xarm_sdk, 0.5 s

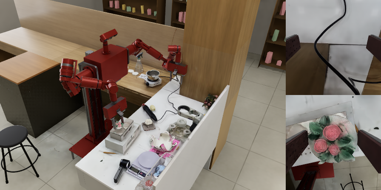R 373 -339 200, 14 -1 -99, -10 -100 0, 67. L 401 409 166, 0 -2 -100, -100 -3 0, 94. Camera 1216 -1296 1299, -46 68 -56, 83 56 0
right.set_servo_cartesian([373.3, -338.9, 199.8, -179.9, -8.3, -5.5])
right.set_gripper_position(604)
left.set_servo_cartesian([400.9, 409.1, 165.7, -179.8, -0.9, -88.3])
left.set_gripper_position(848)

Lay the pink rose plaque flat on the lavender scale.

right.set_servo_cartesian([444.8, -333.9, 185.7, -179.4, -8.5, -6.5])
right.set_gripper_position(485)
